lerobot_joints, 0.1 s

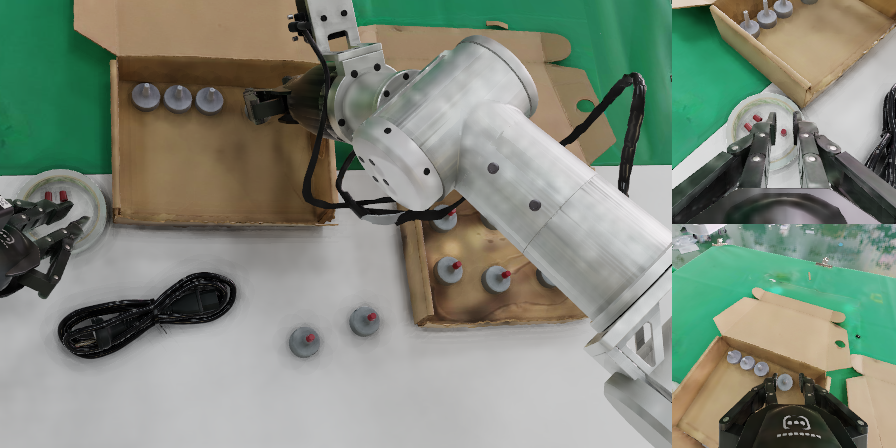R joints 54 -6 -136 45 11 -49 113, 547 23 56, 48 15 -87, 30 -95 0, 39. L joints -22 -42 111 -55 -110 45 6, 405 245 47, 49 -51 -71, -72 -69 1, 17. Camera 141 210 865, 28 -28 -92, -11 -96 26
{"right_j1.pos": 54.5, "right_j2.pos": -6.5, "right_j3.pos": -136.0, "right_j4.pos": 45.0, "right_j5.pos": 10.6, "right_j6.pos": -49.3, "right_j7.pos": 113.3, "right_grip.pos": 33, "left_j1.pos": -21.9, "left_j2.pos": -42.1, "left_j3.pos": 110.7, "left_j4.pos": -55.4, "left_j5.pos": -109.5, "left_j6.pos": 44.7, "left_j7.pos": 6.0, "left_grip.pos": 14}

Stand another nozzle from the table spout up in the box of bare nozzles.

{"right_j1.pos": 48.4, "right_j2.pos": 1.6, "right_j3.pos": -139.7, "right_j4.pos": 68.2, "right_j5.pos": 10.9, "right_j6.pos": -60.7, "right_j7.pos": 116.7, "right_grip.pos": 33, "left_j1.pos": -17.2, "left_j2.pos": -47.4, "left_j3.pos": 109.5, "left_j4.pos": -63.6, "left_j5.pos": -110.4, "left_j6.pos": 43.7, "left_j7.pos": 1.4, "left_grip.pos": 14}
